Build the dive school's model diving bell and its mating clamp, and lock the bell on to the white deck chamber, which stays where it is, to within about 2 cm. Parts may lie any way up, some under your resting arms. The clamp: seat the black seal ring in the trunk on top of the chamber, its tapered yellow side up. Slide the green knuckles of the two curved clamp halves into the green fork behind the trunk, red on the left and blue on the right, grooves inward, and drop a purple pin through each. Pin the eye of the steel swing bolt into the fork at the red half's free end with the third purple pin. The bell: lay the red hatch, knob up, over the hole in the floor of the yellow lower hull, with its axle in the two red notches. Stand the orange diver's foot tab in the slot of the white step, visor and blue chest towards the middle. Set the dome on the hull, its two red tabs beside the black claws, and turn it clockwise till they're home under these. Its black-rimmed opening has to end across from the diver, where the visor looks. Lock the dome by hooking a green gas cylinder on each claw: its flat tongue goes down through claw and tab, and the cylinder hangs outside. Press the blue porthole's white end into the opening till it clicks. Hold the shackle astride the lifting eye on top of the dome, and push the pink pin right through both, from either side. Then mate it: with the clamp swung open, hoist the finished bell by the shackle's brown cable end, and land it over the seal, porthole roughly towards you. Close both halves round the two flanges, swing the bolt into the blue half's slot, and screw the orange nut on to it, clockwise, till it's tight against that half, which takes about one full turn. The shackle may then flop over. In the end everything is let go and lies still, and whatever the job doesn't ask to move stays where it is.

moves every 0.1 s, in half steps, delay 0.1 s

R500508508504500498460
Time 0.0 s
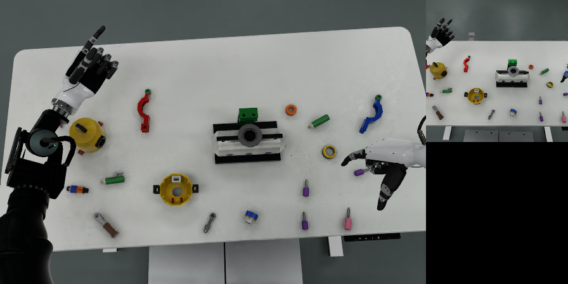C573 R576697287441559445460538584095e625633229 L439674360545427552493555583103e417666254

R501518516508500494460
R501522518510498495484
R499522518510498495500
R499522518508498494500
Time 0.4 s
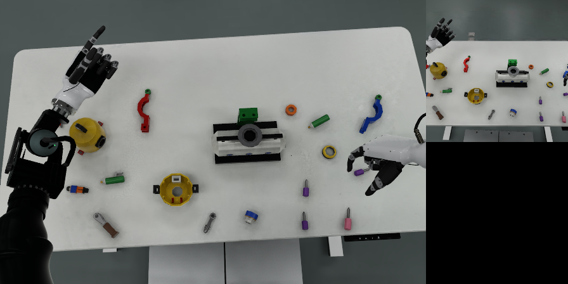C573 R577700290443565449461534586055e625634229 L439674360545427552493555583103e417666254

R499524518508498494500
R499522520510500495500
R499522520510500495500e497500510
R499524518508498494500e495500510
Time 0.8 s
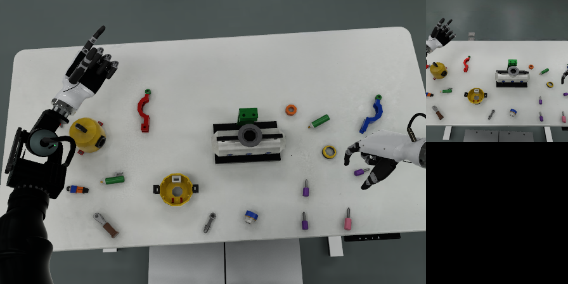C573 R577706294447571453462530588055e625636231 L439674360545427552493555583103e417666254

R499514524512498495500
R499518524512498495500
R499522518508498494500
R499524518508498494500
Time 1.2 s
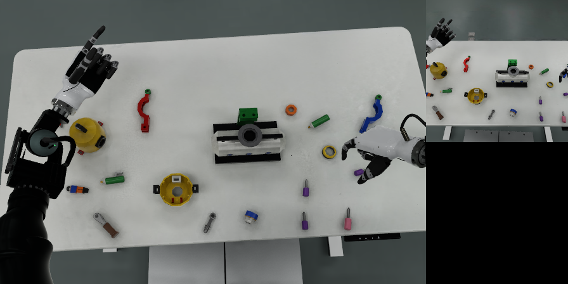C573 R577709299451576458462524589055e624637232 L439674360545427552493555583103e417666254

R499522520510500495500
R499524518508500494500
R499522516508498494500
R499520516508498494500
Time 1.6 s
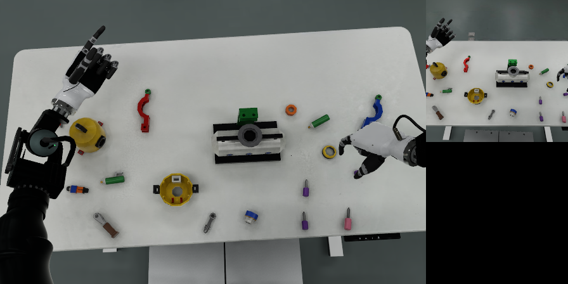C573 R577713303454581464462519590055e623639233 L439674360545427552493555583103e417666254

R499518514508500496500
R499516512506500496500
R499516510504500496500
R499514512506500496500
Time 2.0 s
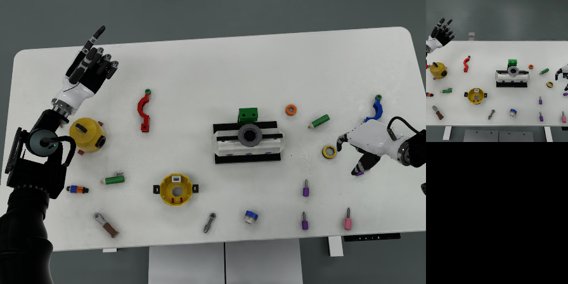C573 R577716306457584468462516591055e623641234 L439674360545427552493555583103e417666254

R499514510506498496500
R500512508
R500510508504500498500
R500510508
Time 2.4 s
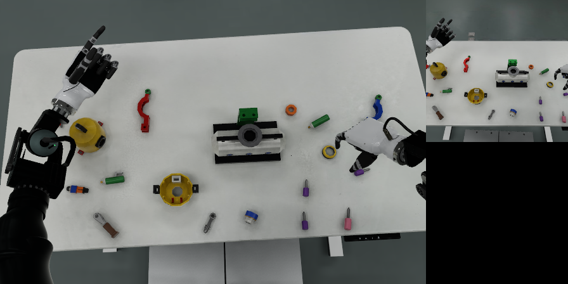C573 R577718308459586471462513592055e622642235 L439674360545427552493555583103e417666254

R500510506502500498500
R500508506
R500506506504500498500
R500506506
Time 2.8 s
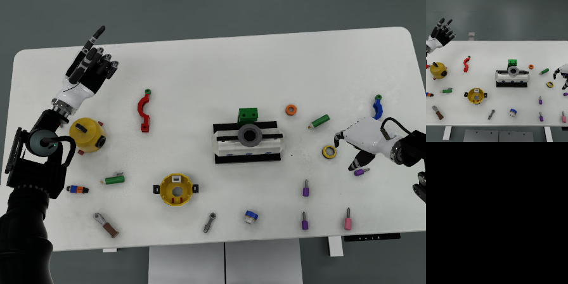C573 R577719309460587472462512592055e622643236 L439674360545427552493555583103e417666254

R498508502
R500508504502500498500
R502506504
R500506504502498498500
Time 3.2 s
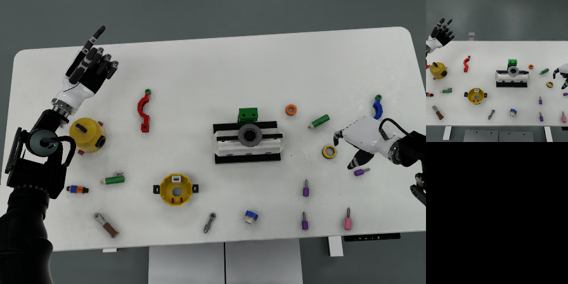C573 R577721310461588474462510592055e622644236 L439674360545427552493555583103e417666254

R500506504
R498506504502500500500
R500506506504500498500
R500508504
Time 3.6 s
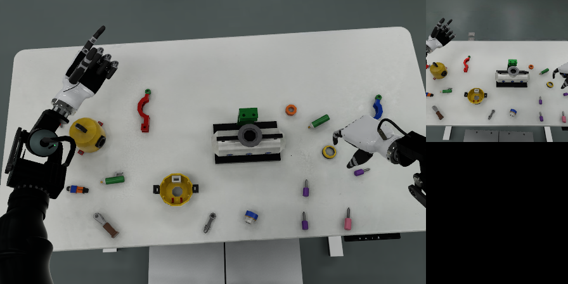C573 R577721311462589475462509592055e621644237 L439674360545427552493555583103e417666254

R498506504
R500504502
hold
hold
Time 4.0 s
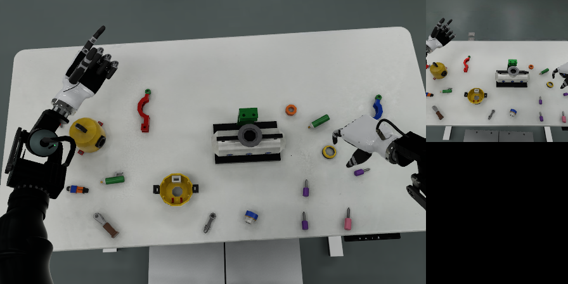C573 R577722312462589476462509592055e621645237 L439674360545427552493555583103e417666254

hold
R500510508506500498500
R499520516508498494500
R497526514508498494500
R495520516508500496500
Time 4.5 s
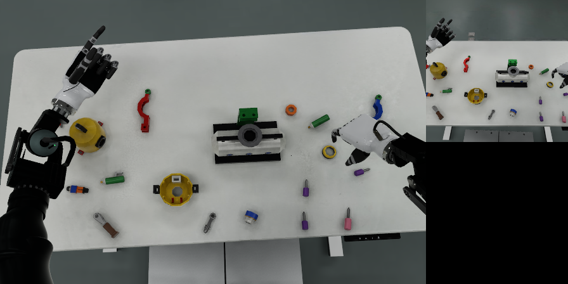C573 R577725314465591479461506592055e620646237 L439674360545427552493555583103e417666254

R497520512506500496500
R499518512506498496500
R499516512506500496500
R498516506
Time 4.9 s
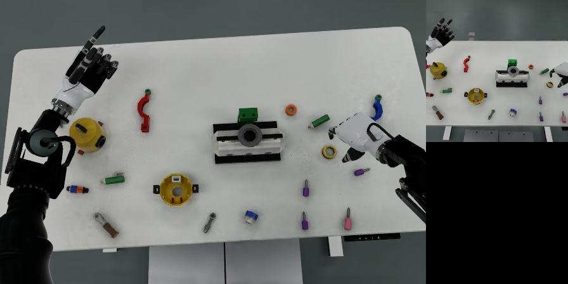C573 R577728317468594485461501592055e619649239 L439674360545427552493555583103e417666254

R494516500
R496516500
R496514502
R496514500
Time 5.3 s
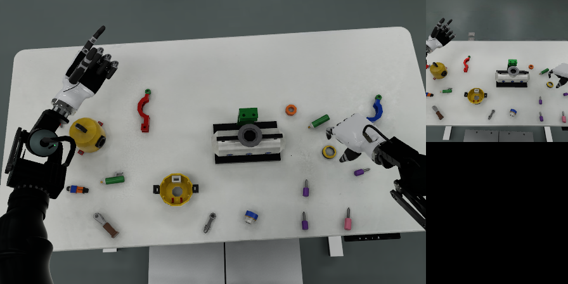C573 R576731317468594485461501592055e618651239 L439674360545427552493555583103e417666254

R498512500502500500500
R498510500
R498510500
R498510500
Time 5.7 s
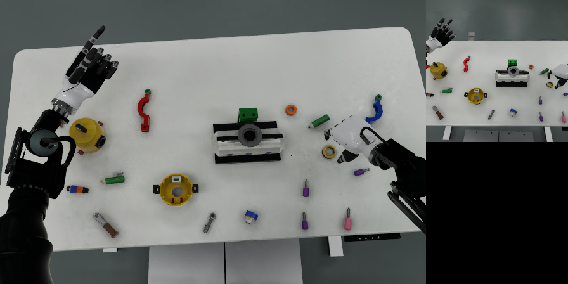C573 R576733317468594486461500592055e618652240 L439674360545427552493555583103e417666254

R500508500
R500508500
R498508500
R498508498
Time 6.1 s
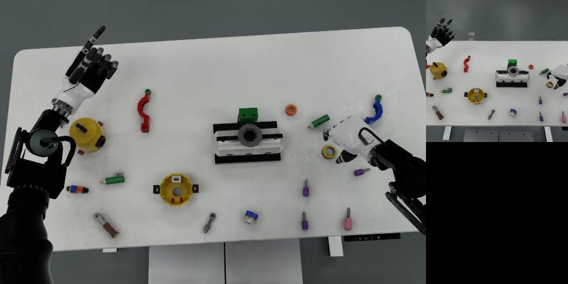C573 R575735317468594486461500592055e617653240 L439674360545427552493555583103e417666254

R498508498
R498508500
R498508500
R498508500
